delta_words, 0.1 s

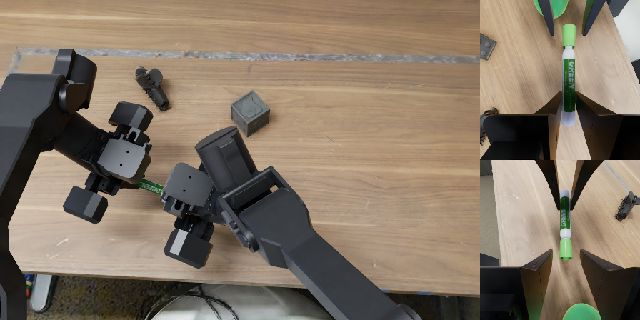R -91 666 258, -59 73 35, 37 -15 92, 35. L -174 668 294, 38 93 -2, -38 14 -91, 14. Camera 758, -1 90 44, 100 1 0

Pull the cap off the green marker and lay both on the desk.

R left 4 down 2 away 2 tipaway 0 close 8 L right 0 tipaway 0 close 14
